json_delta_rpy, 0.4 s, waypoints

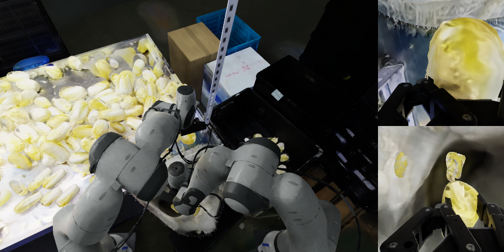R 281 70 -88, 2 0 -100, 41 91 0, 36. L 549 32 79, -1 0 -100, -30 95 1, 72. Camera -85 31 1121, 55 -1 -84, -2 -100 0

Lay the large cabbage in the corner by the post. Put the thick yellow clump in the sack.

{"right": {"position": {"x": 6.1, "y": 6.5, "z": -127.9}, "rotation": {"roll": 1.1, "pitch": -0.3, "yaw": -1.7}, "grip": 0.00}, "left": {"position": {"x": 3.7, "y": -3.7, "z": -38.4}, "rotation": {"roll": -0.7, "pitch": -0.3, "yaw": 0.1}, "grip": 0.36}}
